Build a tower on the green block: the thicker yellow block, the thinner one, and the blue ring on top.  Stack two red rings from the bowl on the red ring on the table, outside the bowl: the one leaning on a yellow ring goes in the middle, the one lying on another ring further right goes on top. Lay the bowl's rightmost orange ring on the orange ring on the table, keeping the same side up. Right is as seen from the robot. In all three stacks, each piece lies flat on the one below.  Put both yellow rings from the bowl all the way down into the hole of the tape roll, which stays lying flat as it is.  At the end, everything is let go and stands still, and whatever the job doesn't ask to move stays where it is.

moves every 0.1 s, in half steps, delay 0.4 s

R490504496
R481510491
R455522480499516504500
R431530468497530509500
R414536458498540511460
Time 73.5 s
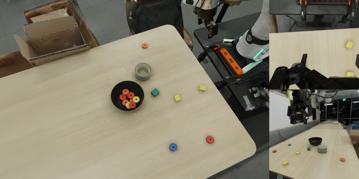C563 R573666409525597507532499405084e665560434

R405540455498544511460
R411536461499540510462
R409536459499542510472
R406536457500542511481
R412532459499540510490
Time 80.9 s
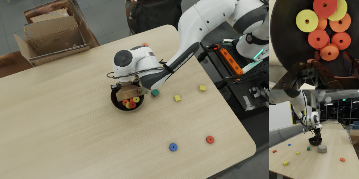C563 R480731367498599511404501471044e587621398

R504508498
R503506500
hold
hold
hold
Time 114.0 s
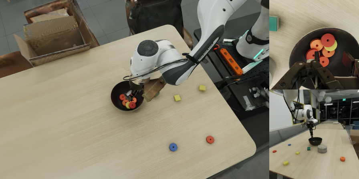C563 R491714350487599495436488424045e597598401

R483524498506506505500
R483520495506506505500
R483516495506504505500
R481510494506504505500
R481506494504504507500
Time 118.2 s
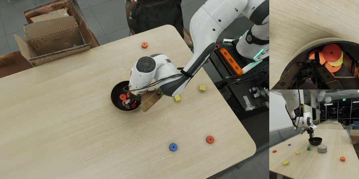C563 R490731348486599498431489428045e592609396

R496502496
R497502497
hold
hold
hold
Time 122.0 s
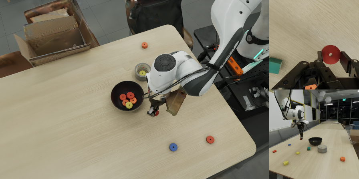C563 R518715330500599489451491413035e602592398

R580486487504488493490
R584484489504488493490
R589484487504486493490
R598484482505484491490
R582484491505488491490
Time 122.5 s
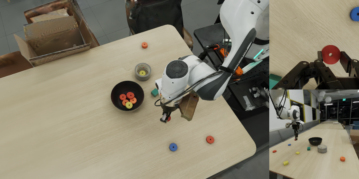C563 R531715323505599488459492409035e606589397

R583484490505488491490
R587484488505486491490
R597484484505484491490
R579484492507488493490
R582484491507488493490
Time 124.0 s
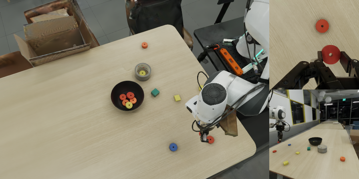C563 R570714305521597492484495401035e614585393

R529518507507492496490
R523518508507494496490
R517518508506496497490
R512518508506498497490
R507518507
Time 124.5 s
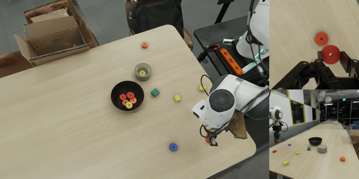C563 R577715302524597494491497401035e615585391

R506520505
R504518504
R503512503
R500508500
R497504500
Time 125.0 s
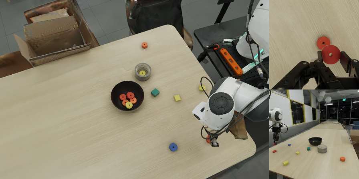C563 R580718303526596496493498400035e614587390

hold
hold
hold
hold
hold
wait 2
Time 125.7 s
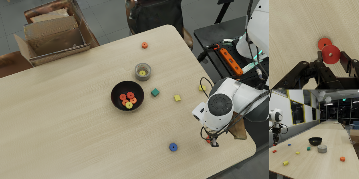C563 R580719303527596497493498400035e614587390

hold
hold
hold
hold
R510514501
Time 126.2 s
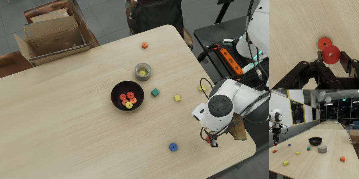C563 R580720303526596497493499400035e614588389

R517530502
R524544503
R526550502500500503490
R518542501
R511536502
R504530504
R499526504
R499524504
R499518504
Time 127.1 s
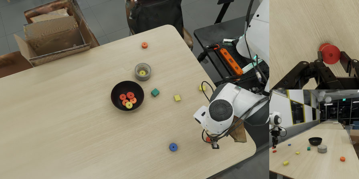C563 R584726303527596498493500400035e613591387

R500518503
R499520501
R500518500
R500518500
R499512499
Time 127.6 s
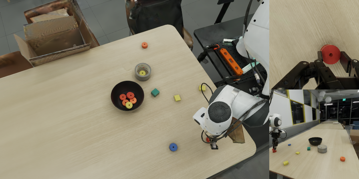C563 R584731303527596498493500400035e612593385

R497508500
R497504500
R496502499
hold
hold
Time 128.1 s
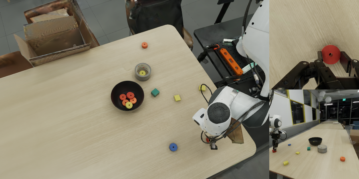C563 R584733303527596499493501400035e611594385

hold
hold
R503502503
R504502504
R503500503
hold
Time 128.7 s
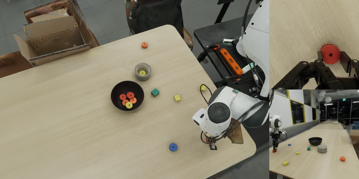C563 R583733303526597498493499400035e611594385

hold
hold
R500496503500500500515
R500496503500500500515
R500496503500500500515
R500496503500500500510
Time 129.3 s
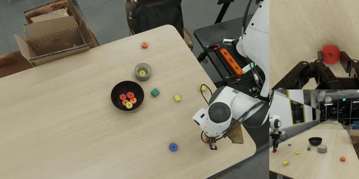C563 R584734303525597497493499400035e611594385

hold
hold
hold
hold
hold
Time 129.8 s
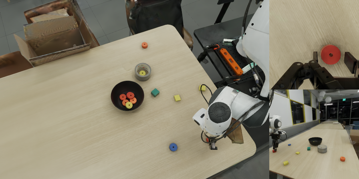C563 R584734303525597498493499400050e611594385

hold
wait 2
R500490500
R500478500
R489454506500490503500
R481436515500480503500
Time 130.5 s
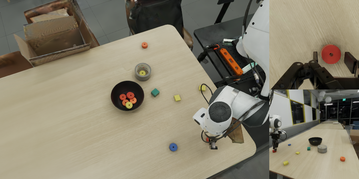C563 R584733303525597498493499400050e612593385

R459440533500474503500
R439454547500470503500
R424472558500470503500
R442488547500476500500
R444494546501476499500
R441494543501474499500
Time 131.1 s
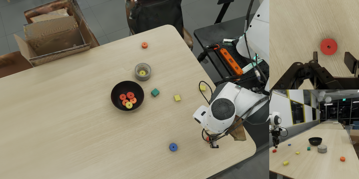C563 R580726304522598498499498400050e613590387

R429490546500472500500
R439490533500476500500
R433488536499476499500
R431488536499474499500
R422488542499472499500
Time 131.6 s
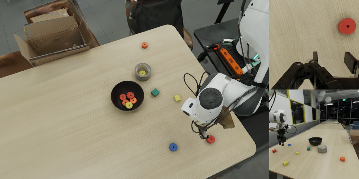C563 R568723314519598501512499401050e611588392

R435490532499476499500
R432492535499476499500
R429494535499474499500
R421494538500472500500
R433496531499478499500
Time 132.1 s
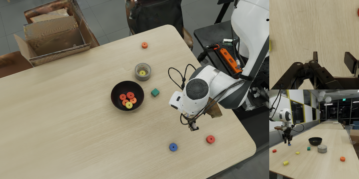C563 R555721322517599502524498403050e609588395

R429498529499476499500
R426502532499474499500
R416502537499472499500
R429506527497476497500
R425508528497476497500
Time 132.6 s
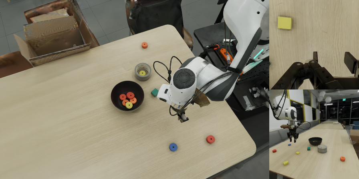C563 R544718330514599503534498406050e606588399

R422508531497474497500
R413506534497472497500
R429508527497478497500
R425508528497478497500
R420508530497474497500
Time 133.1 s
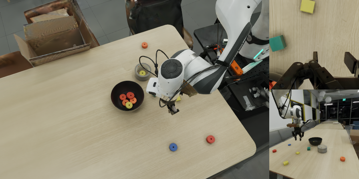C563 R531716338511599504546498411050e603589402

R412506536497472497500
R425508528497476497500
R422510531497476497500
R419510531497474497500
R411508537496472499500
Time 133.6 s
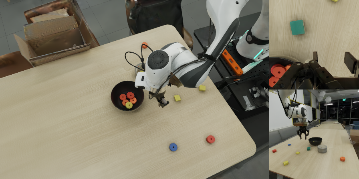C563 R518714346509600504556498417050e599592405

R425510528497478497500
R422510531494476497500
R425512528494474497500
R426512527494472497500
R441512519497478497500
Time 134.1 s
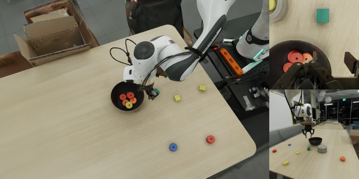C563 R506712353507600503566498425050e595596408

R452524513496480496500
R461534507496480496500
R465540505496480496500
R468540505496482496500
R473534502496486496500
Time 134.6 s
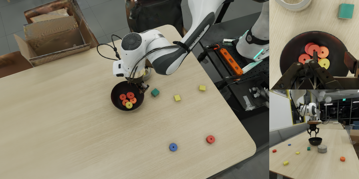C563 R495711360506600502574497433050e591601410

R479530499496490496500
R484530496497492497500
R486532495497492497500
R487534493497494497500
R487532493497494497500
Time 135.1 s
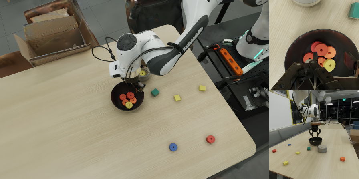C563 R491715362505600502579497438050e588605410

R486528492496494499500
R486522492496494499500
R486518492496494499500
R484516491496494499500
R484516491496494499500
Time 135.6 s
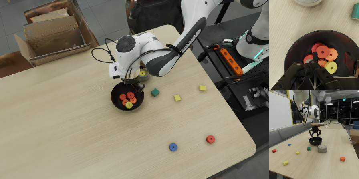C563 R491718363506600503579497439050e587607410

R487516493496494499500
R490512496
R494506500
hold
R501494501
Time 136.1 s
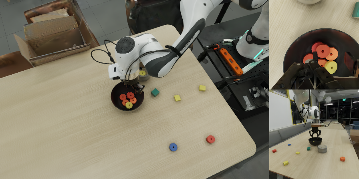C563 R490719362506600502580496440050e587609410

R506492500
R506494500
R506496503
R506498503
R504498504
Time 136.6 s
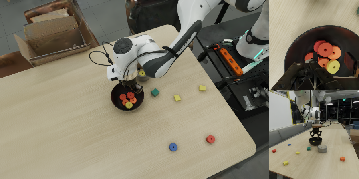C563 R488721361506600500581495441050e585612411

R503498503
R503498503
R503498503
R501512501501502501500
R499526501
R497542500502504504500
R493552499502506504500
R489548498502506504500
R488546495500506506500
R486540492500506506500
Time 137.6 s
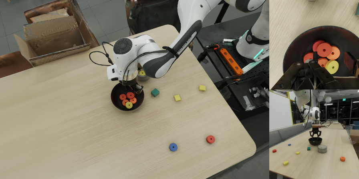C563 R489721361507600501581494441050e585612410

R484534491500506506500
R486532492500506506500
R483526492502506507500
R481526491502506507500
R481528491502504507500
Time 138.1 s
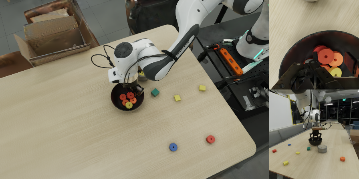C563 R490727362508600501581494441050e584614410

R483524489500504506500
R481524491499504507500
R481522491499506507500
R481520491500506506500
R483518492500506506500
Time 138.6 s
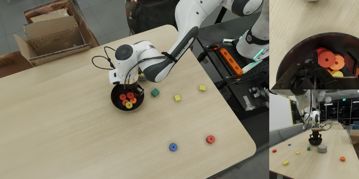C563 R490730362508600501581494441050e584616410

R483514492500506506500
R483514492500504506500
R481512491500504506500
R483512489500504506500
R484512491500504506500
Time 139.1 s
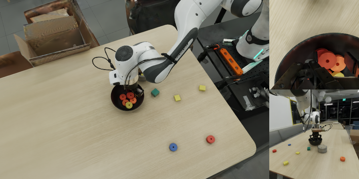C563 R490732362508600501581494441050e584617410

R490510493
R494506497
hold
hold
R500496503
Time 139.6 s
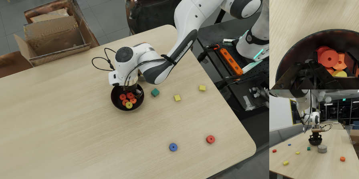C563 R489733361506600501580496440050e583618409

hold
hold
hold
hold
hold
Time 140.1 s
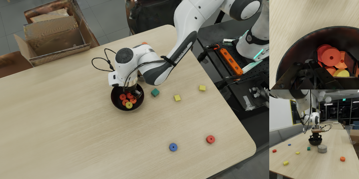C563 R488734361505600501580497440050e583619409

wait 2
R504498501500500500460
R504498501500500500460
R504498501500500500460
R504498501499500499462
R504498501499500499464
R504498501499500499465
R504498501499500499464
R504498501
